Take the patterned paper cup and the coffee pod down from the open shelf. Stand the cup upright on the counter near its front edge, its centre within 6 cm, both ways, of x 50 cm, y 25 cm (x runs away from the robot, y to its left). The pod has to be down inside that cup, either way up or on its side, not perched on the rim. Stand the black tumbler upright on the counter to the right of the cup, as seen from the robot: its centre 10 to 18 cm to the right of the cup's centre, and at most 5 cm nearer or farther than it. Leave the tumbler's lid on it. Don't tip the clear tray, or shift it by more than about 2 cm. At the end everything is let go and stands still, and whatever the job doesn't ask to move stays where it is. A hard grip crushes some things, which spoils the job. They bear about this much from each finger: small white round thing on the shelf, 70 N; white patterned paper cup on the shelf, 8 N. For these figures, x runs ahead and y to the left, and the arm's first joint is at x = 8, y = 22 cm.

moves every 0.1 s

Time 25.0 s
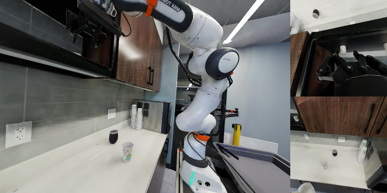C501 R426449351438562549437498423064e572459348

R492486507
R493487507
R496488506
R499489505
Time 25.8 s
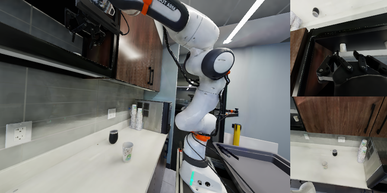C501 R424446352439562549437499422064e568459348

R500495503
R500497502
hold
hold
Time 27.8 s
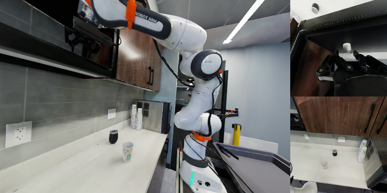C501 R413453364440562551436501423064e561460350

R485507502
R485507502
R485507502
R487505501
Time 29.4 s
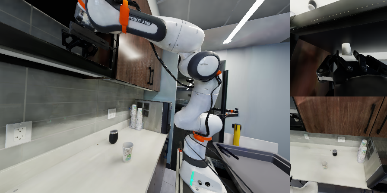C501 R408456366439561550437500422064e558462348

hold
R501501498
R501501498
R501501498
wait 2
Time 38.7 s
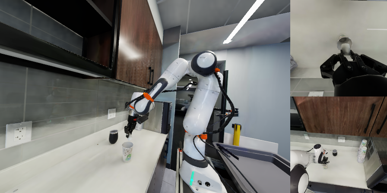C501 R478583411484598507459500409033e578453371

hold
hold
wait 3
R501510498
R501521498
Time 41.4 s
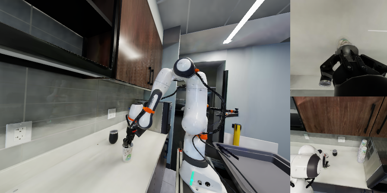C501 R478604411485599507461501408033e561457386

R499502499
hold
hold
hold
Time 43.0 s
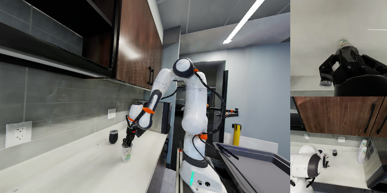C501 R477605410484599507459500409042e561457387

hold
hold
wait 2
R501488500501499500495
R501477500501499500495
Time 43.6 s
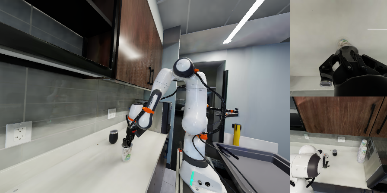C501 R477605410484598506459499409041e561457386

R500461502
R501450503
R494456512501499498500
R488468521501500498500
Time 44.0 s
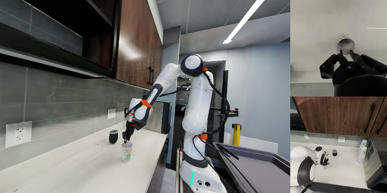C501 R474592413482598507458499409037e568454379

R483486529
R480500535499501497500
R477508539499502497500
R475513541499501496500
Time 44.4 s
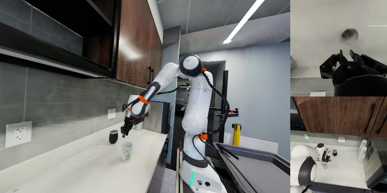C501 R469587420481598508456499410037e568455380

R473514541499502496540
R471514541499502496540
R471513541499503497540
R470512540499503497540
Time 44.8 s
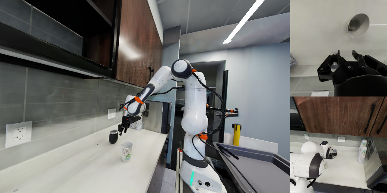C501 R461589432482598508455499410060e560458390

R471512540499504497533
R472511539500504497524
R479511530500503497515
R482511527500503497507
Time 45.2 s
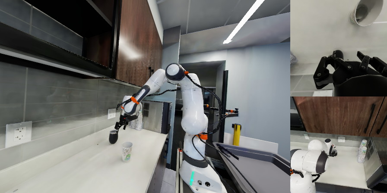C501 R453590441482598508454499411088e554462397

R485510525500503497500
R486509524500503497500
R488508522500503497500
R490508520500502497500
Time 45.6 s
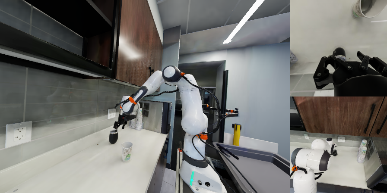C501 R449591447482598508452499412088e550464400

R492508517500502497500
R494508515500502497500
R495508515500502497500
R496507515500502497500
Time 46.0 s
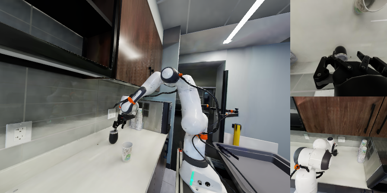C501 R446591449482598508452498413088e548466402

R496507515500502497500
R497507513501502497500
R499507511501501497500
R501507508501501497500
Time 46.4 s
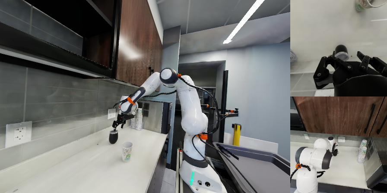C501 R445591451482598508451498413088e547467403

R502507507500501497500
R503506506500501497500
R503506506500501497500
R502505506
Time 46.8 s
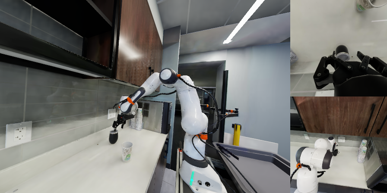C501 R445592452484598508451500413088e547468404

R501504504
R499502501
hold
R499499497
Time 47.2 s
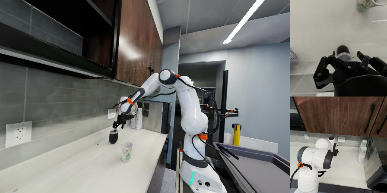C501 R445593453485599508450500413088e546468405

R500499498
hold
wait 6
R497508502
R492517505
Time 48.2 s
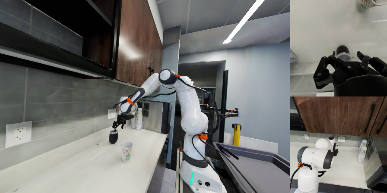C501 R445594453485599508451500413088e546469406

R486527509
R480534512
R480529512
R476526514
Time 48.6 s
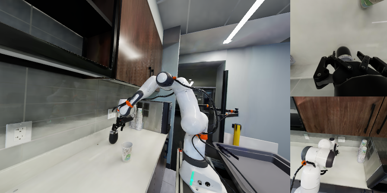C501 R443601455487599507451500413088e542473409

R474521514
R473518513502501502500
R476516512502501502500
R478513510
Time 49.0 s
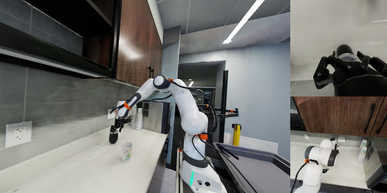C501 R439605457487599507450499413088e538478412

R481511510
R482509509
R484508509
R485508508
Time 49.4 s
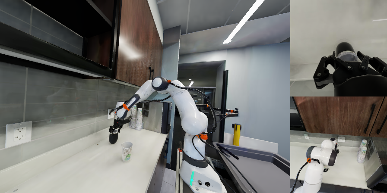C501 R435607459486599507450499413088e536481414

R486508508
R488507506
R491506505
R493505504
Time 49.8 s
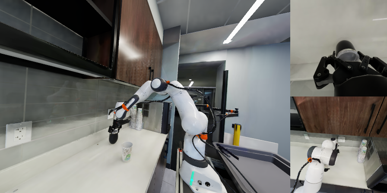C501 R433608460485599507450499413088e535482415

R495504503
R496503503
R497503501
R498502501
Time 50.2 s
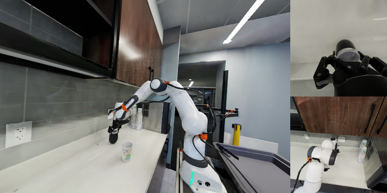C501 R432608461485599508450500413088e533483414

hold
hold
hold
hold
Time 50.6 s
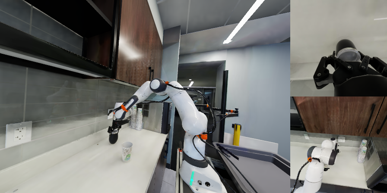C501 R432609461486599509450500413088e533484414

hold
hold
hold
R500500499500500500479
R500500499500500500479
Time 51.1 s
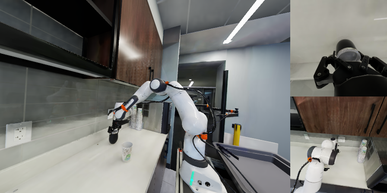C501 R432609461486599509450500413085e533484414

R500500499500500500481
R500500499500500500485
R500500499500500500485
R500500499500500500485
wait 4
R503488498
R506477497
R519473494
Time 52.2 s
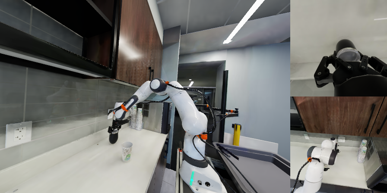C501 R432608461486599509450501413083e534483414

R531471490
R544477486499502501490
R553483484
R555487482499502502490
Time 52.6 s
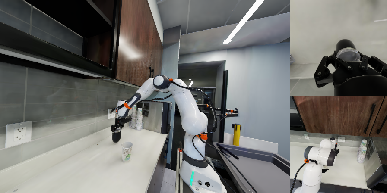C501 R442604459488599509449502414083e539476411

R555489482499502503490
R553490481500503503490
R552490481500503504490
R552489481500503504490
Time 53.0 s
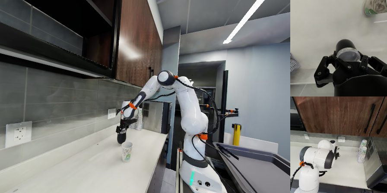C501 R456604455489599509447502415083e546469407

R552489482500503504490
R552488483500503504490
R551488483501503504490
R551488484501503504490
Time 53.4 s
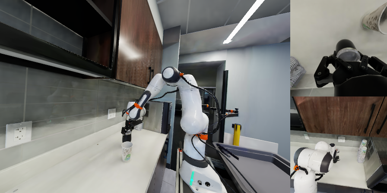C501 R469604450489599509444501417083e553464402

R550488484501502504490
R537488488501501504490
R534491490501501504490
R530493492502500504490
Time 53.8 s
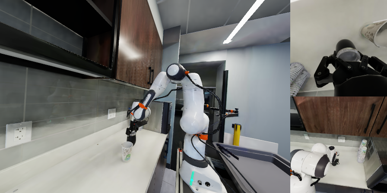C501 R480603446489599509441501419083e559460397

R528495493502500504490
R522495496502500504490
R515499498502499504490
R509501501502499504490
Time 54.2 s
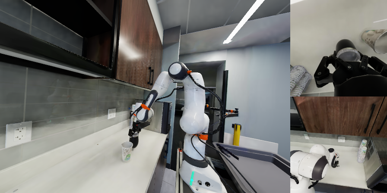C501 R486605444489599509440501420083e561459395

R506503502502499504490
R505505504502499503490
R504506505502499503490
R502506505501499503490
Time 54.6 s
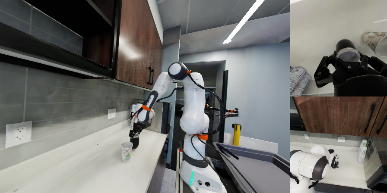C501 R487606443489599509440501420083e561459396

R501507505501499503490
R500507505501499503490
R499505505502499503490
R499502506502499503490
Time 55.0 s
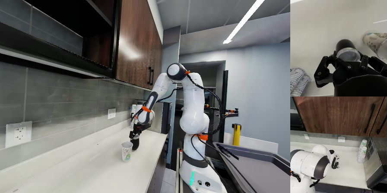C501 R488609443489599509441500419083e560460397

R498500506502500503490
R498499505502500503490
R498499504502500503490
R498499504502500503490
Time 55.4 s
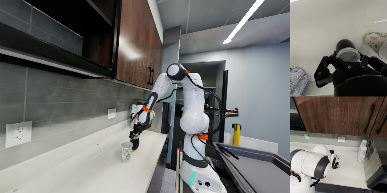C501 R488609444488599509441501419083e559460398

R499499503
hold
hold
hold
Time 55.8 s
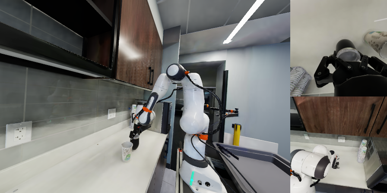C501 R488609444487599510441500419083e559460398

hold
hold
hold
hold
R501499500500500500514
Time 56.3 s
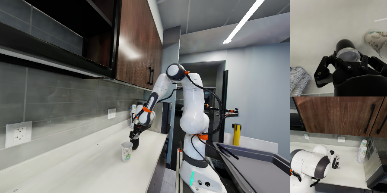C501 R488609444486599510441500419083e559460398

R500499500500500500506
R500499500500500500506
hold
hold
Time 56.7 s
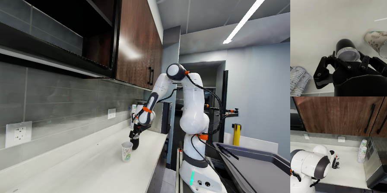C501 R487608445486598511441500419088e559460398

hold
R502501499
R502501499
R501501499
hold
R506494495
R512488491
R518474487
R523461484
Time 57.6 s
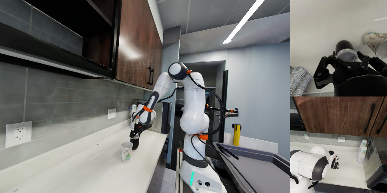C501 R489607443486598511440500420088e561459396

R522449486
R520442489
R516447492
R512455493
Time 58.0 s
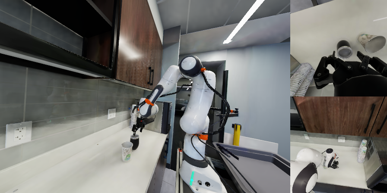C501 R494591441486598512439501420088e573454380

R508473492
R505487493
R504497494498498499500
R502501495497498499500
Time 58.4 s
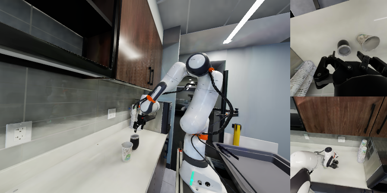C501 R495586440486598513439502421088e579453374

R501502496497498499500
R500501497498498500500
R499500498
R498500499
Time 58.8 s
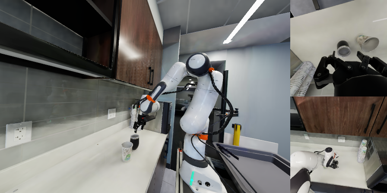C501 R496586439486598511440501420088e579453374

hold
hold
hold
hold
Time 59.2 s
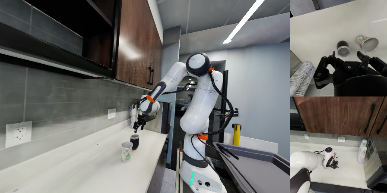C501 R496586439486598511441500419088e579453374

hold
hold
hold
hold
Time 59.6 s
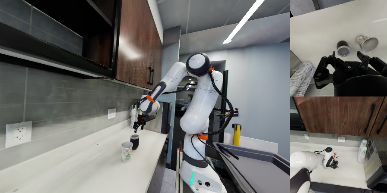C501 R495586439486598511441500419088e579453374

hold
hold
hold
hold
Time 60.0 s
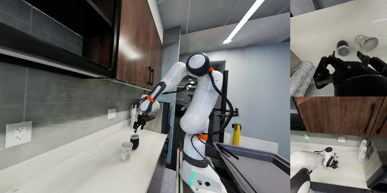C501 R495586439486598511441500419088e579453374

hold
hold
hold
hold
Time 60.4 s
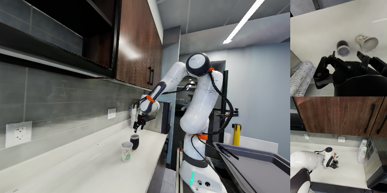C501 R495586439486598511441500419088e579453374

done
